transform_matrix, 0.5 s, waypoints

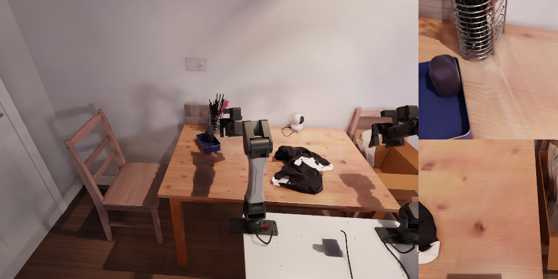R 335 -299 232, 72 2 -69, 3 -100 0, 74. L 490 413 161, 83 20 -53, 22 -97 -1, 74. Camera -601 446 852, 83 6 -55, 7 -100 0
right matrix: 0.693 0.029 0.720 0.335 0.020 -1.000 0.021 -0.299 0.720 0.000 -0.693 0.232; gripper: 0.074
left matrix: 0.515 0.224 0.828 0.490 0.106 -0.974 0.198 0.413 0.851 -0.014 -0.525 0.161; gripper: 0.074

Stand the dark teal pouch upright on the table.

right matrix: 0.693 0.029 0.720 0.335 0.020 -1.000 0.021 -0.299 0.720 0.000 -0.694 0.232
left matrix: 0.418 0.388 0.822 0.571 0.171 -0.922 0.348 0.482 0.892 -0.005 -0.451 0.105
